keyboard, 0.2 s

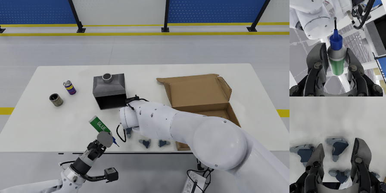R -33 741 362, 4 94 34, 98 -10 16, 55. L -151 560 227, 58 -12 81, -40 82 41, 34. Camera 774, -2 81 58, 100 2 0

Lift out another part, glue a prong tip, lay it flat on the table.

R> d13 r31 k2 q5 l1 z2 L> x34
